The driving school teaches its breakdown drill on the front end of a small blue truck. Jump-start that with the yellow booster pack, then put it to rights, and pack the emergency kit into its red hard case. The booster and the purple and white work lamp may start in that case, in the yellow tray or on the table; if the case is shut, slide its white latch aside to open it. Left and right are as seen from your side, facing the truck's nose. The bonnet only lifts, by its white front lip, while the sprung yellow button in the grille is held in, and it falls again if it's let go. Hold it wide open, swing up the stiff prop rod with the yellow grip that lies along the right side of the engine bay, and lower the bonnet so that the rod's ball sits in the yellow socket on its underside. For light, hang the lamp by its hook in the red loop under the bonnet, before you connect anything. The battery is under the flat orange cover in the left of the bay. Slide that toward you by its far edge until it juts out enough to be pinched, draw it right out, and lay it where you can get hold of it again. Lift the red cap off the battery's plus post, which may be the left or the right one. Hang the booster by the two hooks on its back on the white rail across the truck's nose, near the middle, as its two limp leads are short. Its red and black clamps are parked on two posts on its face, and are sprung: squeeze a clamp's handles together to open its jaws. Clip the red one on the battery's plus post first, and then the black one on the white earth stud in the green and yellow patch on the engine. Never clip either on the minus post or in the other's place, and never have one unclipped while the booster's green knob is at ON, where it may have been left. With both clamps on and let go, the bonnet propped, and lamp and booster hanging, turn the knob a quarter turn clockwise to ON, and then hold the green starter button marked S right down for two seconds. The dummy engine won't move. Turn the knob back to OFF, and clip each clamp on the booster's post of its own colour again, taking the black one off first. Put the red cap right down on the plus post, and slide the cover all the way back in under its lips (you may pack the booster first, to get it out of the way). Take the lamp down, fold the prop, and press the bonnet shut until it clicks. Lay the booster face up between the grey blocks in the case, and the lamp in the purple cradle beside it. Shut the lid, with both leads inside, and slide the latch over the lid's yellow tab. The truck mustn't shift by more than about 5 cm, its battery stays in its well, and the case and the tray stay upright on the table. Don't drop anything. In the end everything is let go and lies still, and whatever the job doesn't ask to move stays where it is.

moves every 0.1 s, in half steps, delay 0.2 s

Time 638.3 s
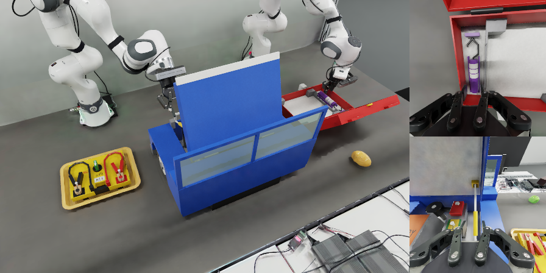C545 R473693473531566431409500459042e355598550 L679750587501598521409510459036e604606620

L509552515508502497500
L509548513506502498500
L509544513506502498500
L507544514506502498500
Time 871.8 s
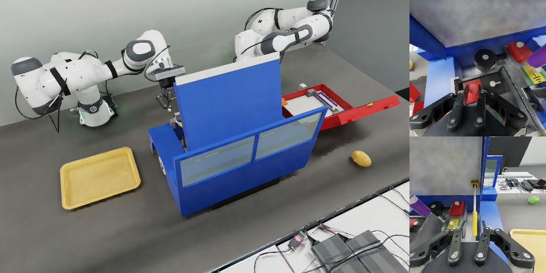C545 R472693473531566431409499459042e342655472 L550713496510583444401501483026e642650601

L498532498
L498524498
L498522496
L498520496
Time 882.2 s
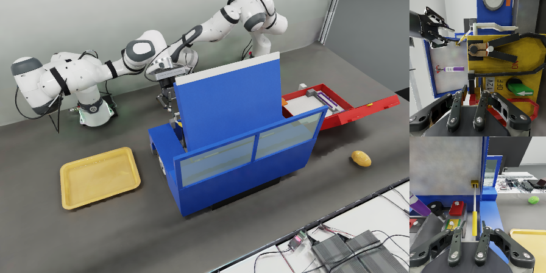C545 R472693473531566431409499459042e342655472 L498718530544500410499600499036e550634597

L494496472496508496500
L494498474496508496500
L493500480498506498500
L491502485498506498500
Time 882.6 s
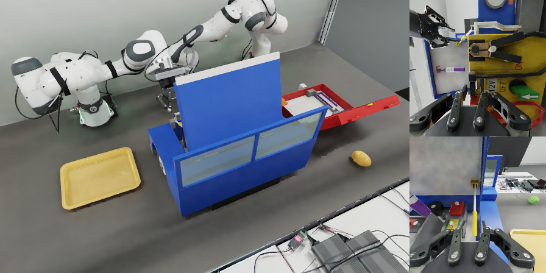C545 R472693473531566431409499459042e342655472 L499717528543499410499600499036e551634597

L489502487498506498500
L489502489498506498500
L487502489498506498500
L489502493498506498500
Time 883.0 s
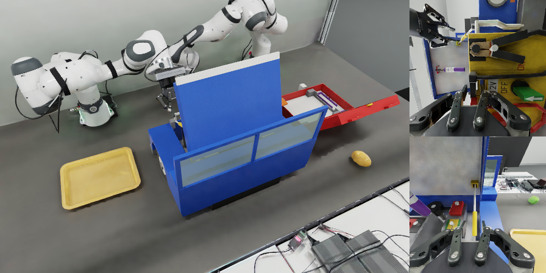C545 R472693473531566431409499459042e342655472 L499717527543499410499600498036e552634597

L494504494
L496504498
L498506500
L498506500
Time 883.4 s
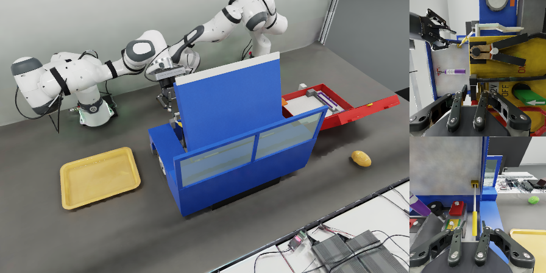C545 R472693473531566431409499459042e342655472 L498717526540498409500600497036e552634597

L498506500
L500506500
L500506500
L500504500
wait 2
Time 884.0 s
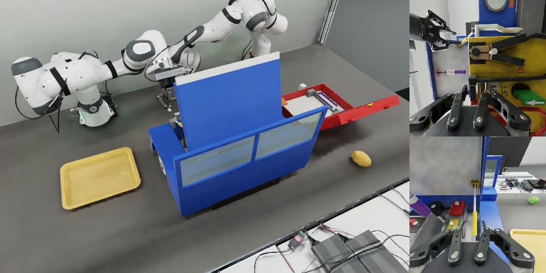C545 R472693473531566431409499459042e342655472 L498717526540498408500600497036e552634597

L500502500500498500465
L500502500500498500464
L500502500500498500465
L500502500502498500480
L500508498502498500485
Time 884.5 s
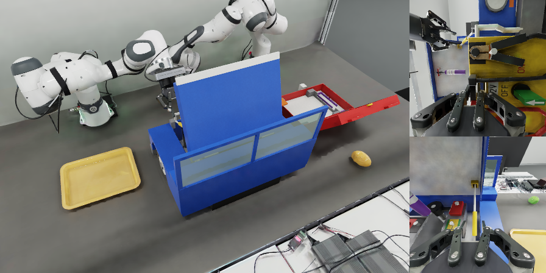C545 R472693473531566431409499459042e342655472 L498717526540497408500600497018e552634597

L500508498502498500485
L500508498502498500485
L500508498
L500508500
L500508500
L500508500
L500490498
L500472498
L500454498
L502436498
L502418498
L504402500
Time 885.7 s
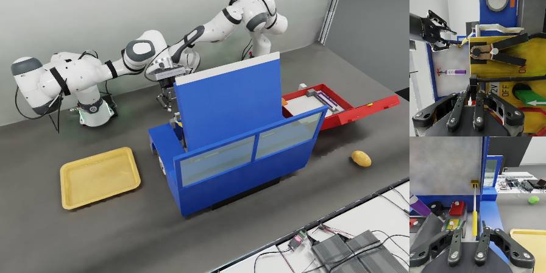C545 R472693473531566431409499459042e342655472 L498717526540498408500600498016e553634596

L506396500
L508392501492500499490
L510400503490500499490
L512410505490500497490
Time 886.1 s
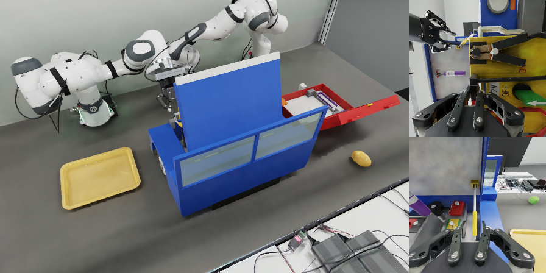C545 R472693473531566431409499459042e342655472 L497714525540502409499600502016e555633596

L504420528490500497490
L495426550490500497490
L487426569492500495490
L481424581490500495490
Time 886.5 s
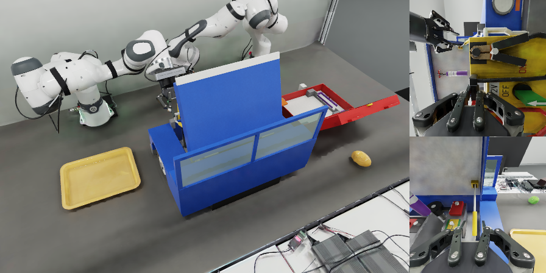C545 R472693473531566431409499459042e342655472 L496711525541503409498600502016e556631597

L481418577499498490490
L484410567505496486490e491436569
L497392542517490481490e507424572
L507376520523486478490
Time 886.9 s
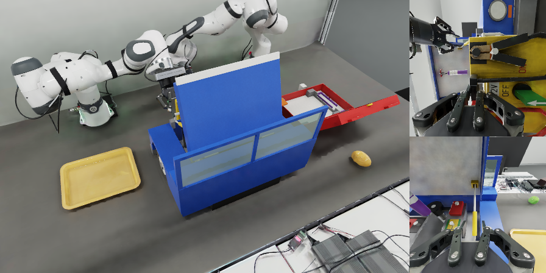C545 R472693473531566431409499459042e342655472 L492711533541507409499600507016e554630599

L512366503531486478490
L518364499533486478490
L528372500537486479490
L534380506537486479490
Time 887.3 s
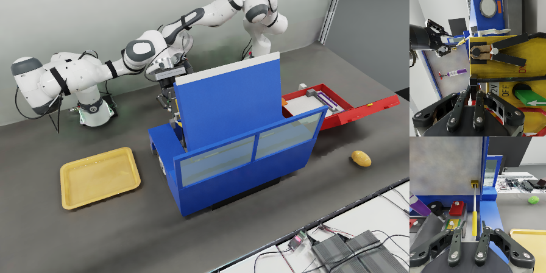C545 R472693473531566431409499459042e342655472 L492703536548518414509596525016e555625603

L541390511539488479490
L545394515539488479490
L551398519541488479490
L555398520541488479490
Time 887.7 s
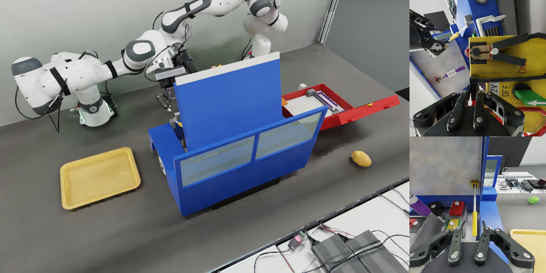C545 R472693473531566431409499459042e342655472 L496694535557533424515586548016e560619605

L562398522541488481490
L568398526541488481490
L576400531541486481490
L583402535543486481490
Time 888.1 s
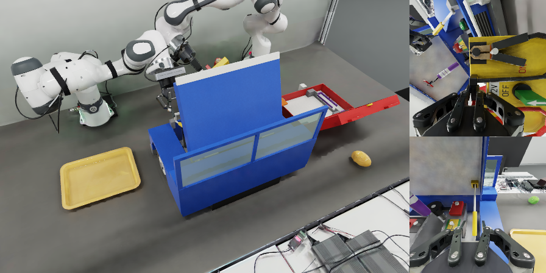C545 R472693473531566431409499459042e342655472 L503687535564546438518570570016e565616607

L589406536543486481490e522450565
L595408538543486483490e522450565
L571418535527490486490
L575420537525490488490
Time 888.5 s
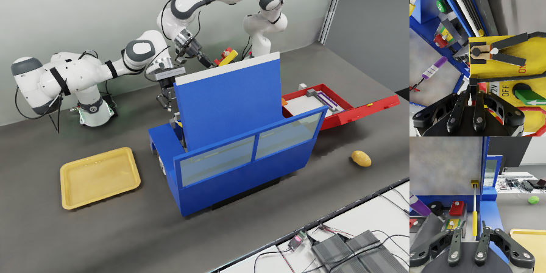C545 R472693473531566431409499459042e342655472 L514681536571556456516548586016e570614608

L579424543529490488490
L569428543525492490490
L579428541527490490490
L587430542530488492490
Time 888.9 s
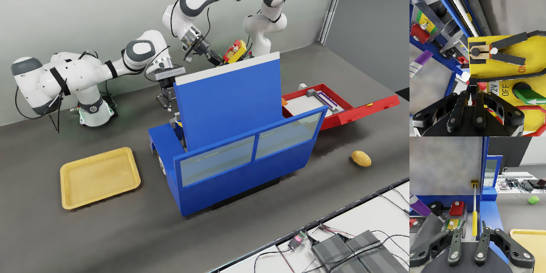C545 R472693473531566431409499459042e342655472 L525677538574560471512531594016e574611610

L581432543528488492490
L587434542528488494490
L591436544528488496490
L589440546526488496490
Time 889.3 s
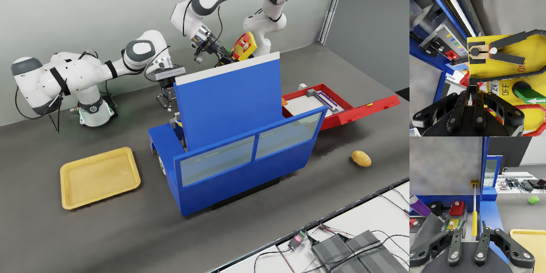C545 R472693473531566431409499459042e342655472 L536675539576563485507515599016e578610612

L593442546526486496490
L597446548526486496490
L591452548524486494490e493460581
L593458548522486497490e488458587
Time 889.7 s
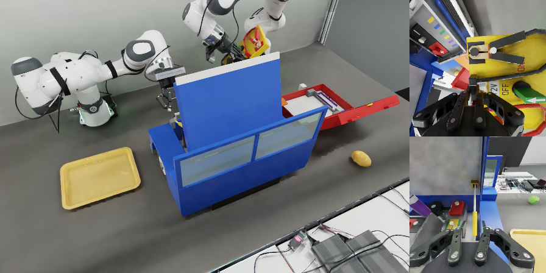C545 R472693473531566431409499459042e342655472 L550673540574567501500499600016e584608614

L595460548520486497490
L591462546516488497490
L593468542514488499490
L595474540514486501490
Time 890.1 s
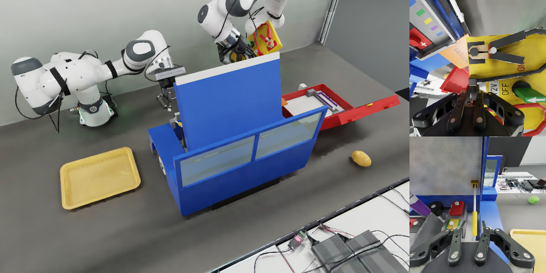C545 R472693473531566431409499459042e342655472 L563673542570569516493485599016e588606617

L589478540514486501490
L589482538512486501490
L589486536510486503490
L583488535508486503490
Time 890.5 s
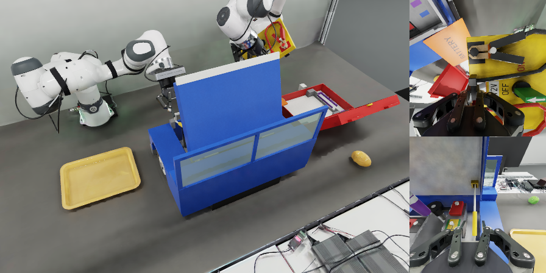C545 R472693473531566431409499459042e342655472 L577674543565571527487476596016e591604622

L584490534506486504490
L584492532504486506490
L578492533504486504490
L580494531502486506490
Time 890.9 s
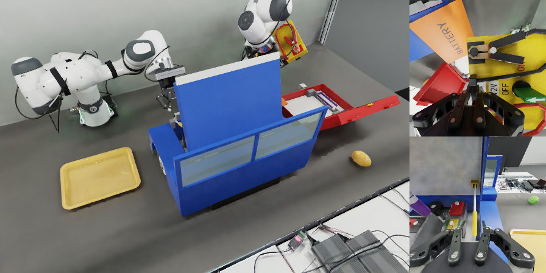C545 R472693473531566431409499459042e342655472 L591678543556575535482470594016e594603624

L578498529500486506490
L572500527498486506490
L572504527496486506490
L572508525497486508490
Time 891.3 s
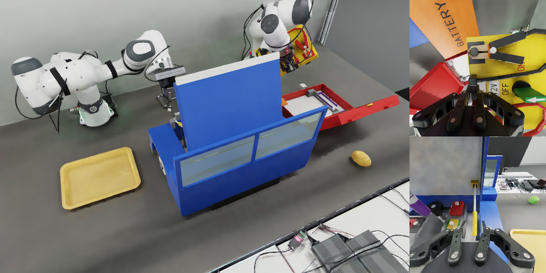C545 R472693473531566431409499459042e342655472 L604683543547579540479467592016e597602627

L568506526494486506490
L568510524493486509490
L566514522491486509490
L561512520490488507490
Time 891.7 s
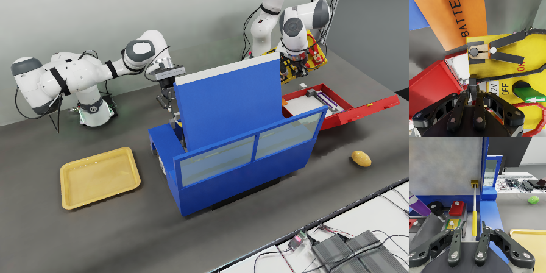C545 R472693473531566431409499459042e342655472 L616689542537584541475467591016e600602628

L561516520488488507490
L559520518487486509490
L553522518487486509490
L553526516485486509490
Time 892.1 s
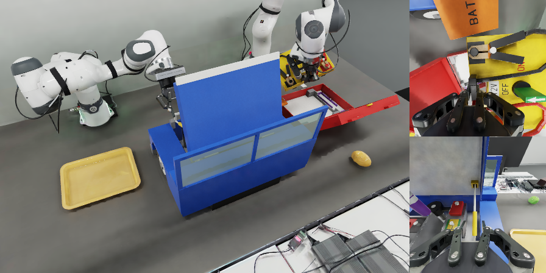C545 R472693473531566431409499459042e342655472 L627697541527589538473470591016e604602629

L553530514485488509490
L547530513485488509490
L545536513483488509490e473488518
L543544509479488509490e477490516
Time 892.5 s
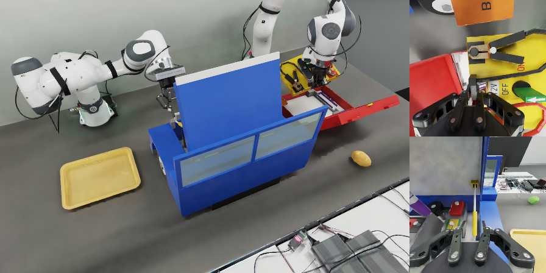C545 R472693473531566431409499459042e342655472 L638706540518593531470475592016e607602631

L541542507479488509490
L539544507479488509490
L537546508477486510490
L530538504480488507490
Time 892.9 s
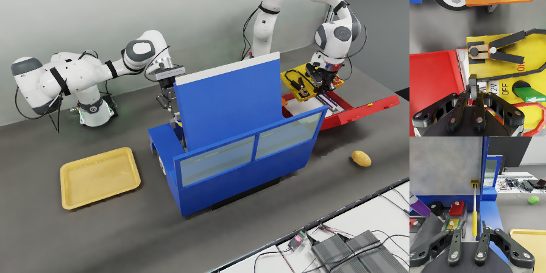C545 R472693473531566431409499459042e342655472 L646716540510597521467483593016e610603632

L528542504478488507490
L526546504479488509490
L524552502478488507490
L522552505482488507490
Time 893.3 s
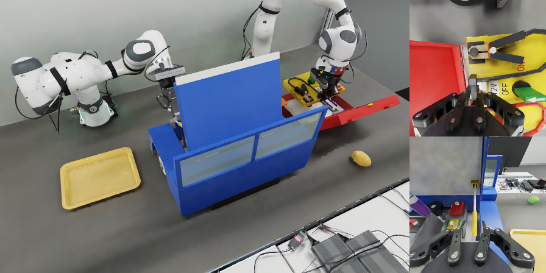C545 R472693473531566431409499459042e342655472 L653726540504599511464492593016e614604633

L512532503488490505490
L506526502492492503490
L504520500496494498490
L506518502498496494490e491500491
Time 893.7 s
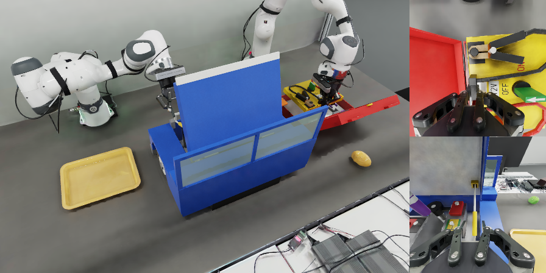C545 R472693473531566431409499459042e342655472 L656736540498600502461498592016e620606633

L506508504499496492490e483496491
L506506504499496492490
L504500502501496492490
L506498502501496492490
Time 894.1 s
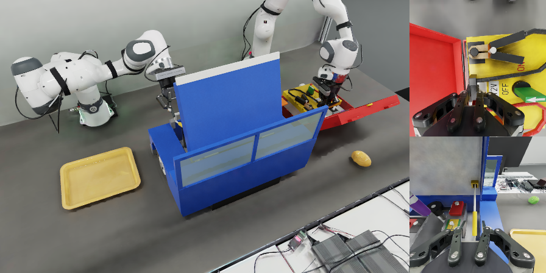C545 R472693473531566431409499459042e342655472 L656742540496600500461499592016e624608632

L506500502501496490490
L506500500501494490490
L506500500501494490490
L504498500501492492490
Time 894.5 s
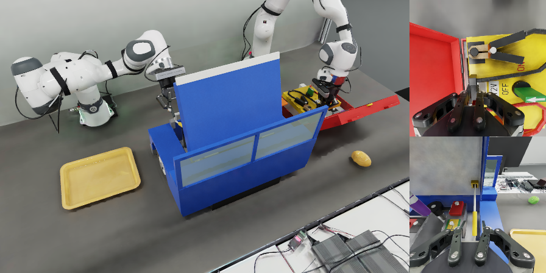C545 R472693473531566431409499459042e342655472 L656745540496600500462499593016e626610632

L504492500501492492490
L506486502501492492490
L508480499501492490490
L508478499501492490490
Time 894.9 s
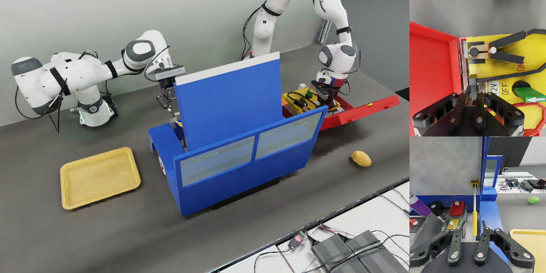C545 R472693473531566431409499459042e342655472 L655748540495600500462498593016e627611631

L508478499501492490490
L508478499501492490490
L508478501501494490490
L508476503501496492490
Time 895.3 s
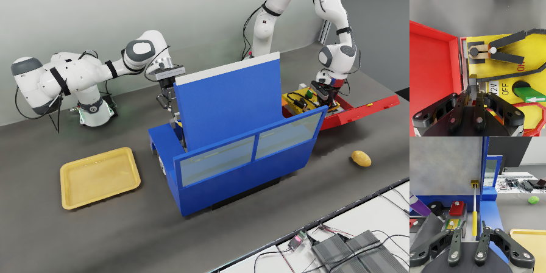C545 R472693473531566431409499459042e342655472 L655748540496600500461498592016e627611631

L510478505501498492490
L509482507
L505490510
L499500512
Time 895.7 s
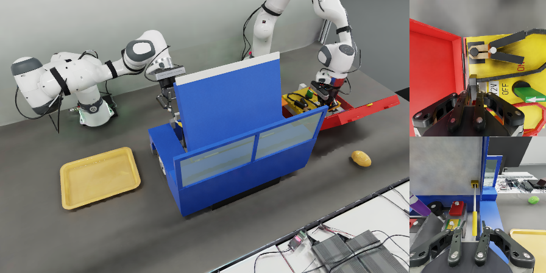C545 R472693473531566431409499459042e342655472 L656746539499600499459500591016e625610630

L493506513
L493508511
L494506504
hold
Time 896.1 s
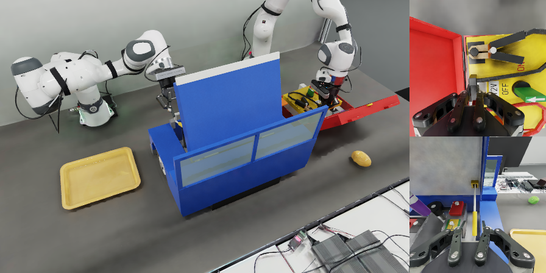C545 R472693473531566431409499459042e342655472 L657745540501600500459500591016e624609630

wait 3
L498508496500504502490
L494516496500510500490
L494516494500510500490
L492518495500510500490
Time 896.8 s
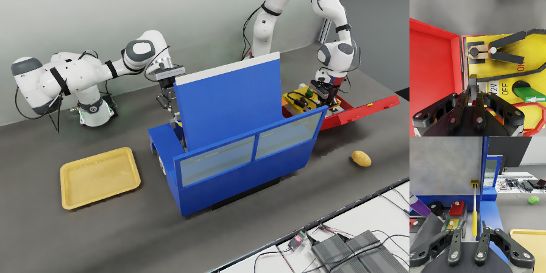C545 R472693473531566431409499459042e342655472 L656745541501600501459499591016e624609630

L493518492500508502490
L497518492500506502490
L499524492498506502490
L499532492498506502490
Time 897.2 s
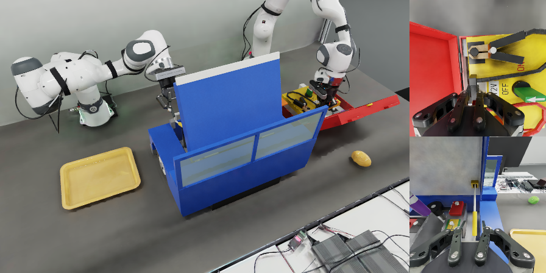C545 R472693473531566431409499459042e342655472 L656746541501600502461499592016e623609630

L497540492498506502490
L495546488498504504490
L495550486
L495552482
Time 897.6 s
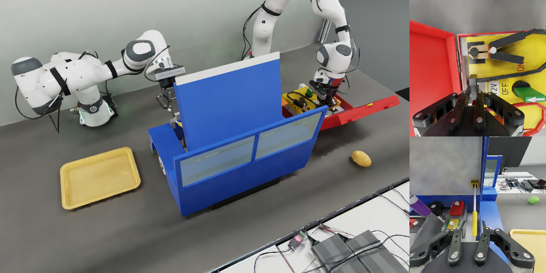C545 R472693473531566431409499459042e342655472 L656748542502600503463498593016e624609630

L495550482
L495548480
L495544480
L497542478
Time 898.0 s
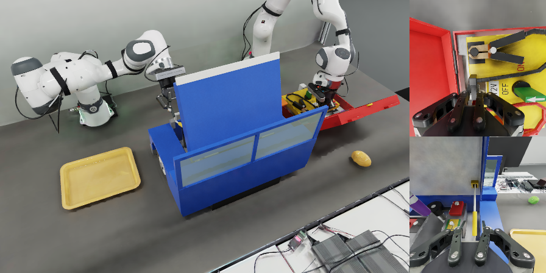C545 R472693473531566431409499459042e342655472 L656751543502600503463498593016e626611629

L497540478
L497540478
L497536478
L499534480
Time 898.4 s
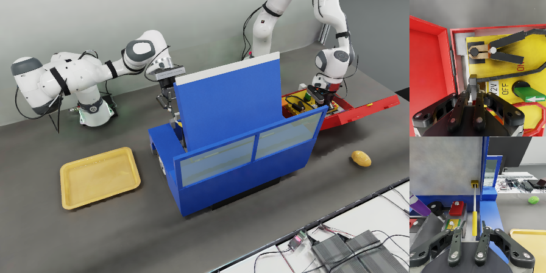C545 R472693473531566431409499459042e342655472 L656754543502600503463498593016e628612627

L499532482
L499530482
L499530482
L499530482
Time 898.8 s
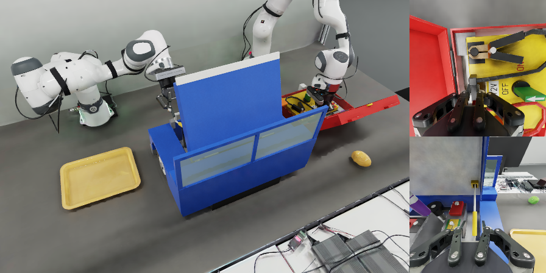C545 R472693473531566431409499459042e342655472 L656755542502600503463498593016e628613627

L497528484
L497522488
L497512490
L495510492
